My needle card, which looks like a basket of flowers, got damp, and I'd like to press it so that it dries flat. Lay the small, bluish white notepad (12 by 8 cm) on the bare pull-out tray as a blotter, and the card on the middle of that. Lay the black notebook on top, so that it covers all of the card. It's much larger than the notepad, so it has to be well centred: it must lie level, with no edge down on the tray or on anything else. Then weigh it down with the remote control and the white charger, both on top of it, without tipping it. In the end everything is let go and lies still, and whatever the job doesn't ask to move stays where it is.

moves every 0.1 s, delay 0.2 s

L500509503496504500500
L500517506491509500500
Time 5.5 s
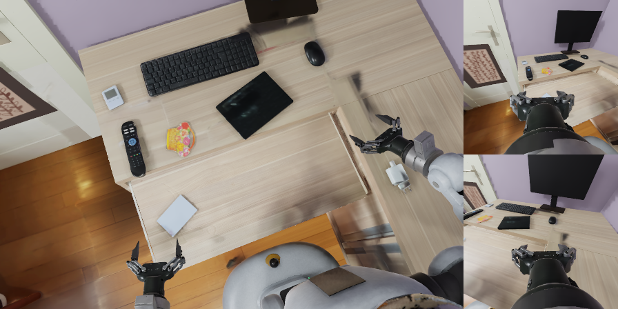C574 R597778354451560564579499561102e685730232 L452772269492554584600501509102e501729128

L498521508488512500500e431487508
L498522508487512500500e425479513
L498524506486513501500
L498524506486513502500
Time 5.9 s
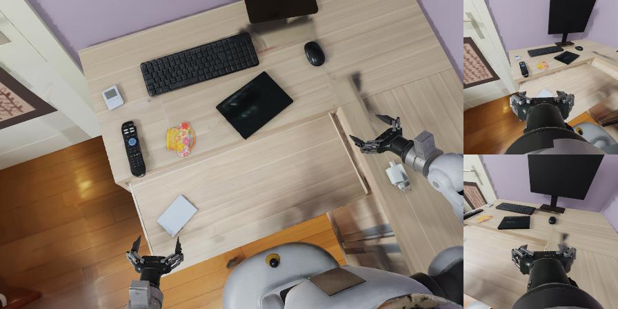C574 R597778354451560564579499561102e685730232 L452778272503564577600501495102e483726131

L497523507486513503500e432470531
L498523507487513503500e432460536
L497524505486513504500
L496525505486512504500
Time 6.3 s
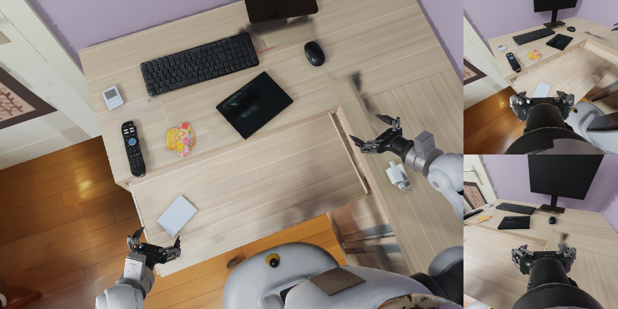C574 R597778354451560564579499561102e685730232 L452787275514578561597501476102e455716142

L495523506487512505500
L495523506487513506500
L496522506488513506500e462443572
L494520505489511507500
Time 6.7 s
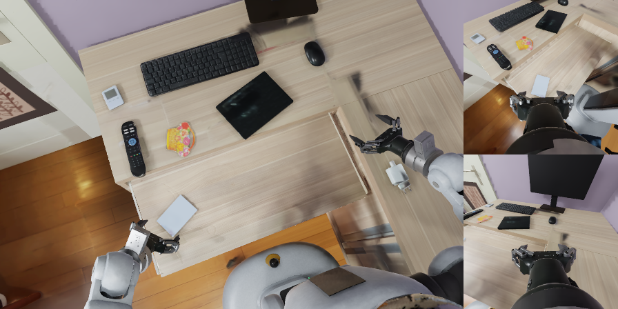C574 R597778354451560564579499561102e685730232 L452797278519589541591500458102e433699162

L497516503492507505500
L497512502495506504500e493469546
L497512501495506503500e496468547
L494509502495506504500
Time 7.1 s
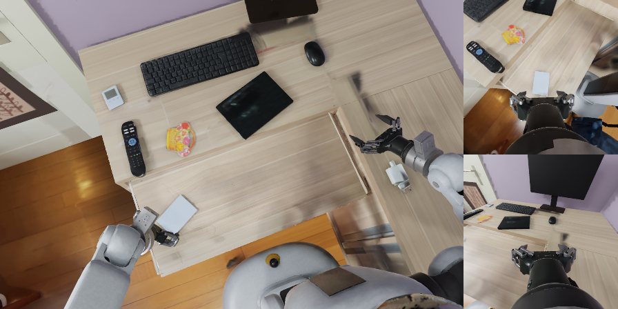C574 R597778354451560564579499561102e685730232 L452803281518595527584500446102e422682187

L496509502496504504500
L498507501496503503500
L498506502496504502500e503483532
L497506502497504503500e505481535
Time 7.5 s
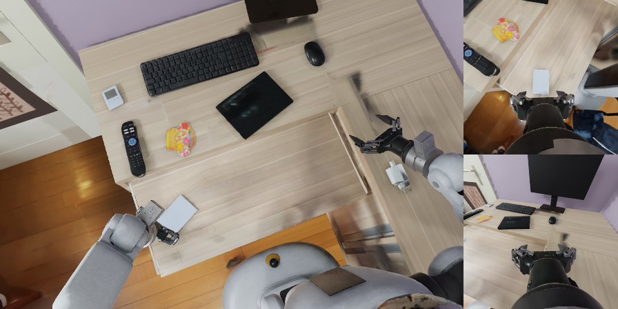C574 R597778354451560564579499561102e685730232 L451807281515597521580500440102e421673201

L495506501497504504500
L498505500497503502500
L499502500
Le502495506
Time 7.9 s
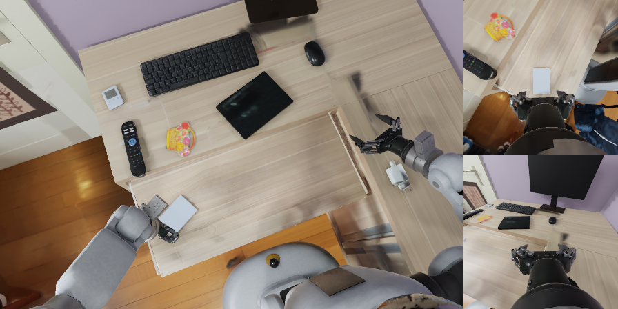C574 R597778354451560564579499561102e685730232 L451809282512598515576500435102e423667213

Le502495505
hold
hold
hold
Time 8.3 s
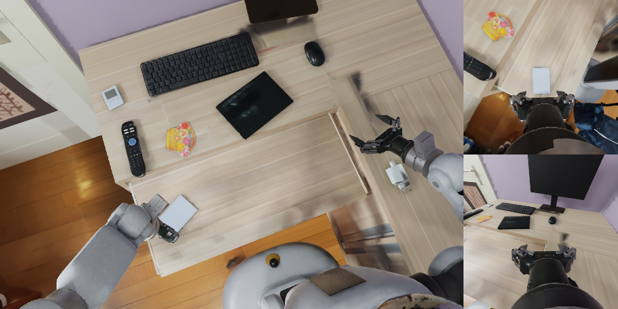C574 R597778354451560564579499561102e685730232 L451809282512598514576500435102e423666216

L508504508500499500494
L516507516500499500494
L518513518500500500489
L515520515500500500492e510503540
L508527507500500500495e510506536
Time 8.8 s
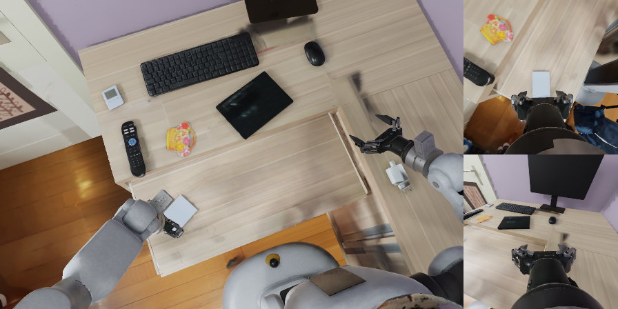C574 R597778354451560564579499561102e685730232 L455812286512598514576500435096e424667222

L500531501
L497527497
L499519501
L499508503501499500480
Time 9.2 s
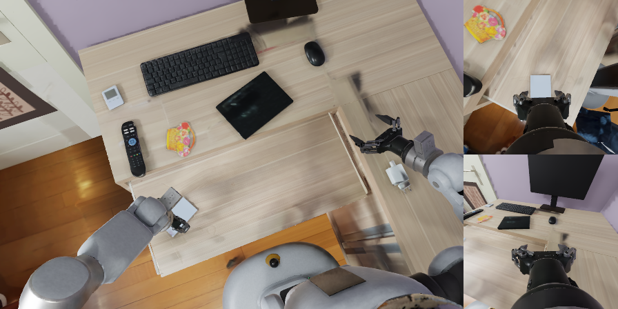C574 R597778354451560564579499561102e685730232 L458822288512598514576499435090e427671233

L500502501500499500480
L500500501500500500486e503497505
L500500501500500500495e503497505
L500500501500500500495
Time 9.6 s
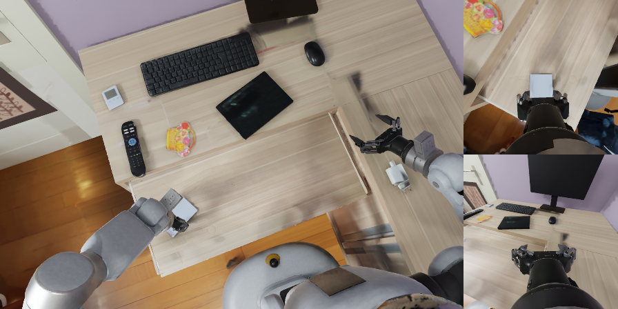C574 R597778354451560564579499561102e685730232 L457826289512598514577500436075e427674236

L500500501500500500495
L500494501500500500505
L500488501
L501474500
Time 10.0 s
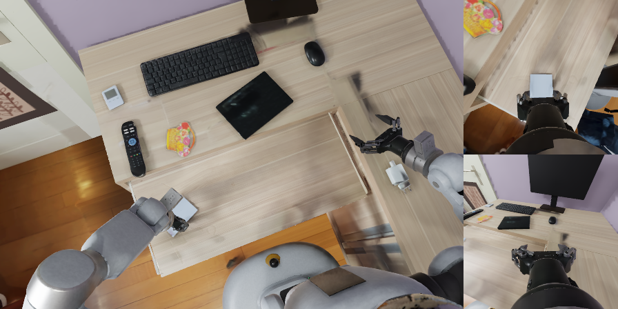C574 R597778354451560564579499561102e685730232 L457826289512598514577500436075e427672236

L501463498
L502458500
L503459499e506466487
L503476498e506476496
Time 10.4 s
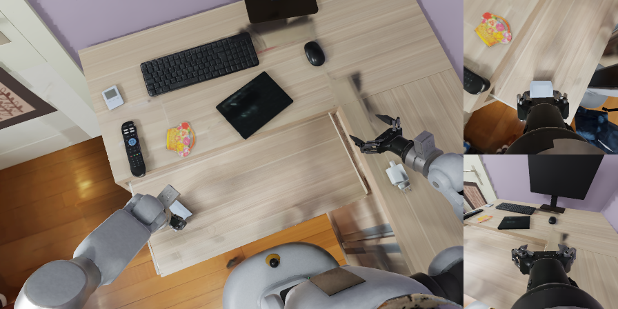C574 R597778354451560564579499561102e685730232 L457816289512598514577500436075e427667232

L502493498
L501501496
L501500498
L501500498
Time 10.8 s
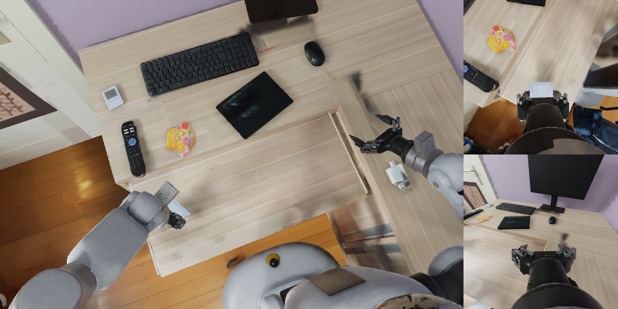C574 R597778354451560564579499561102e685730232 L457806289512598514577500436075e428658228

hold
hold
hold
hold
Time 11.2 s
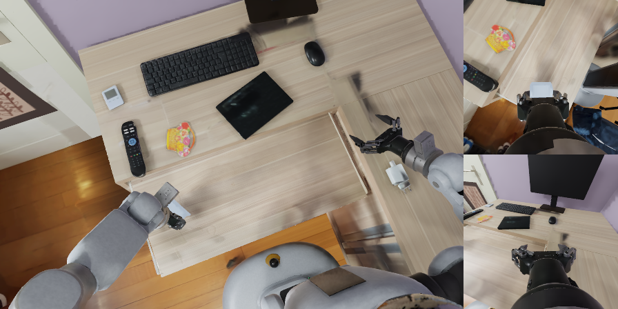C574 R597778354451560564579499561102e685730233 L457806289512598514577500436075e428659229

L509501507
L518503513
R490501506497499500495e510486525 L524503518
R480502512495499501495e512484544 L524504519e516496534
R475502518494498500491 L525504521e519495537
R473504518492498500492 L523504521
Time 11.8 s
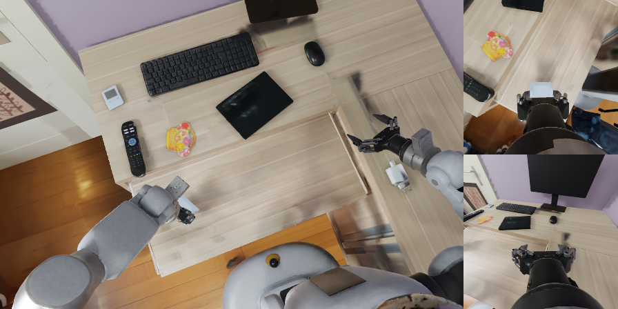C574 R594778355451561562579502561100e687728238 L465807294512598514577499436075e431659236

R472502521493498500491e497495556 L524505519500499501500
R471501521493498501491e498485558 L525504520
R474502522493497500491 L526504521e522499531
R474503522493498500491 L525504521e525497532
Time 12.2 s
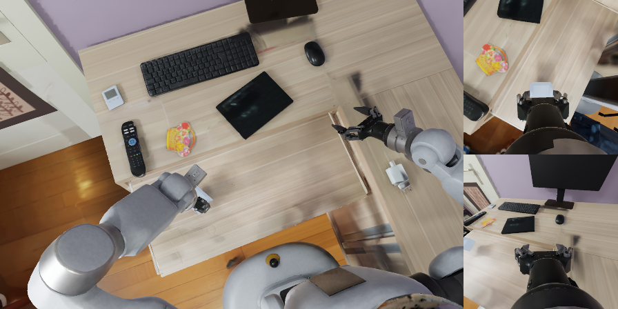C574 R582780362448567553577510563089e686726260 L476808302512598514578499437075e437659249

R473503522493498500491e488480554 L523504521
R473503521493498500491e486477553 L523505520
R476502523493498499491 L525504522501499500500
R475503522492498499491 L525504522e526501525
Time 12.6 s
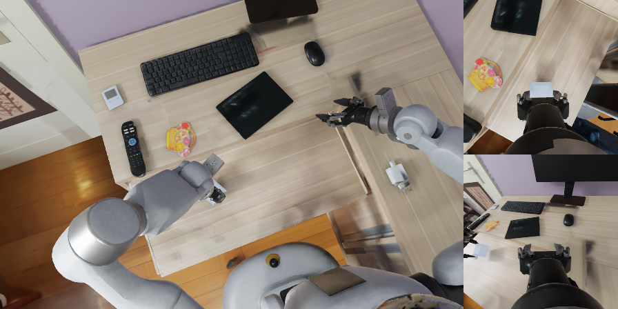C574 R570781369445572543575519564078e682720281 L487810310512598513578499437075e446660260

R473502522492498500491 L526506517e528500525
R473502522493498500491 L525507514
R473502522493499500491 L525511501
R473503522492499500493 L525514491
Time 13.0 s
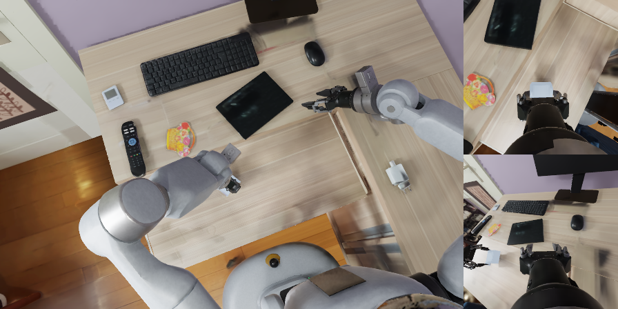C574 R559783376444577532573527563066e673712299 L498812317512598514578500438075e455662269

R474503522492498500500 L524517482
R478502522494498500500 L522515482
R487501516497499499500 L516510487
R491502512497500499500e481483515 L514510487
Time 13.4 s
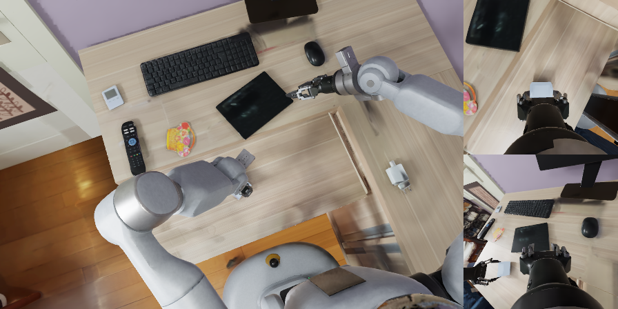C574 R547784383442579521570536561059e660704314 L507817315511598515578501438076e458666274

R490502509496500500500 L513511486
R491501510 L513510488
R493501507498500500500 L510508492e497513501
R494501504e486484509 L507506494e495512499
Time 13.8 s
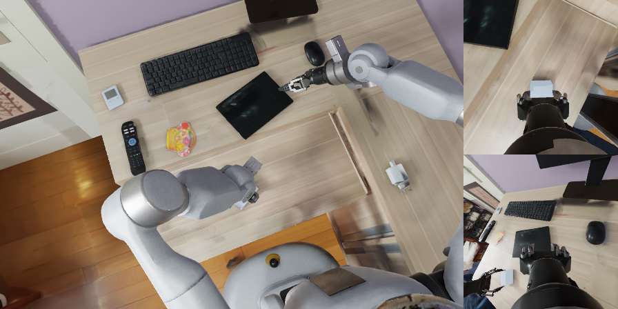C574 R542784388442580517570538560058e652698320 L512821310511598515578500438075e460670275

R496500505499499499500e487483508 L505505495
R498501504499499499500 L505504497
R498501503 L504505498
R498501502e491487505 L504505498
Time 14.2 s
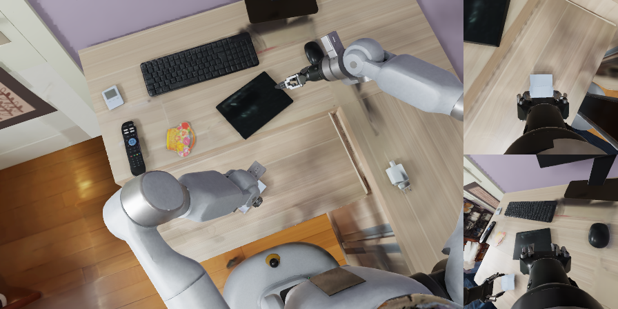C574 R539784389442580514570540560058e647693323 L514823308511598514578500438075e459673276

R497501502498500500500e488483506 L504505498
R499500503 L503503499
R501500503 L502502500500499500517e497505499
L501501501500499500517e496505498
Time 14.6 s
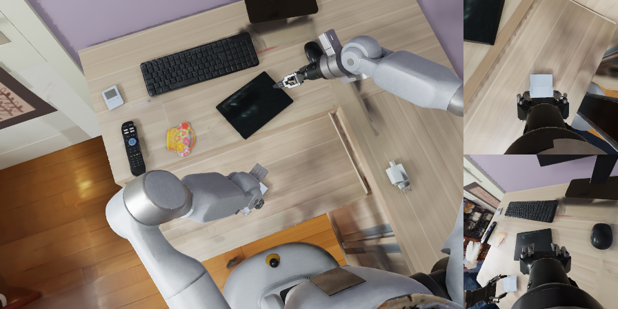C574 R538785390442580513569541559058e644690325 L516825307511598514578500438075e460675276

L500500501500499500513
hold
hold
hold
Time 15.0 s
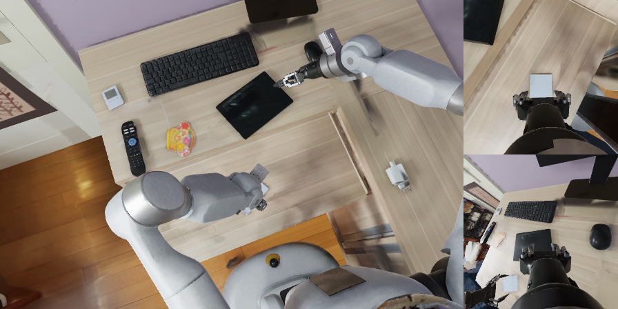C574 R538785390442581513570541559058e643689325 L516825307511598514579500438091e459676276

hold
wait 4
L499488500
L499475500
L491468507501496499500
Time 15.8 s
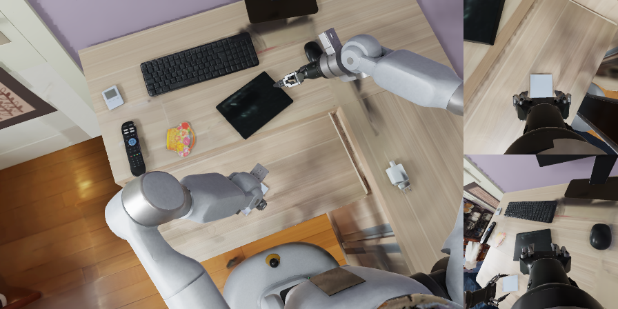C574 R538785390442581513570541559058e643689325 L516825307511598514579500439091e458675275

L483470510501492499500
L476476513501491500500
L476481514501492500500
L474485514501492499505
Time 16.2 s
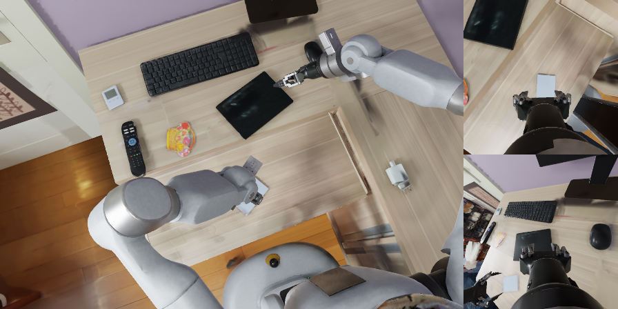C574 R538785390442581513570541559058e643689325 L510814310510598516584500445091e454667270

L471486516501492499505e498481491
L471487516501492500505e503480494
L470487519501492501500
L471488517501491500500
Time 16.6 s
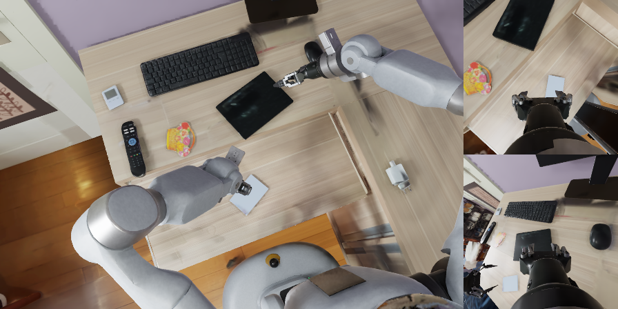C574 R538785390442581513570541559058e643689325 L500807315510598518589499455095e450661265

L469487517502491500500
L470487516501492500500e501486494
L471488516501492500500e505485497
L470487519502492501505
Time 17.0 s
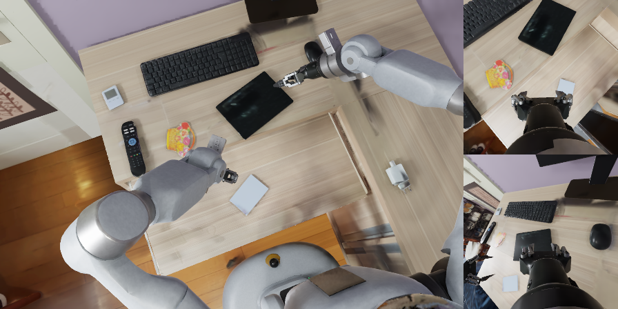C574 R538785390442581513570541559058e643689325 L488802322508598520594499467097e448657261

L470487517501491500505
L470487517501491500500
L469487518502491500500e505490498
L472488516501492500500e508488501
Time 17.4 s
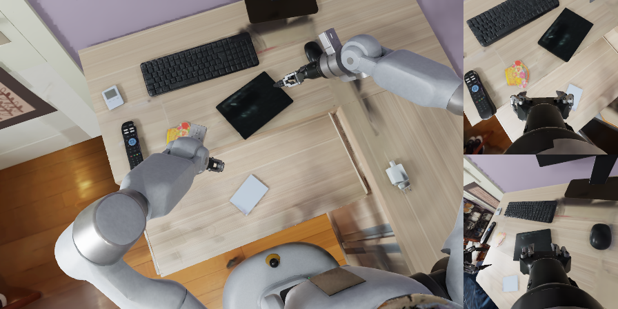C574 R538785390442581513570541559058e643689325 L479798327506597522597499477100e449653260

L474489515501494501500
L480491512501495501500
L484493509501496500500
L487494507501496500500e510492505
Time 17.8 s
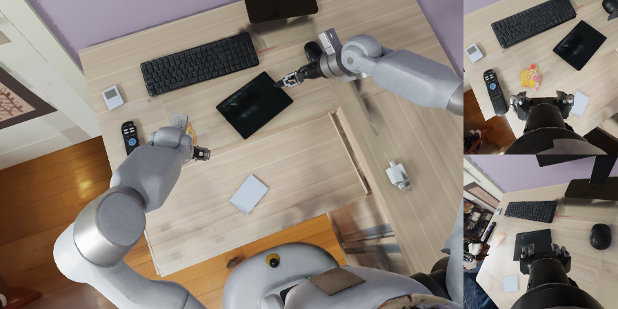C574 R538785390442581513570541559058e643689325 L467793334503597524599499489101e450650259

L489495506501497500500e514490507
L491496506500499501500
L491497504500498501500
L494497503
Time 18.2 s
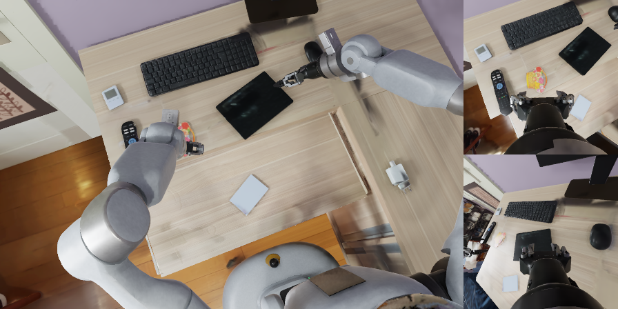C574 R538785390442581513570541559058e643689325 L462791337502597525600499494101e453648260

L495498502500499500500e510494505
L494497503500498500500e512493506
L492496504
L494497503501499501500
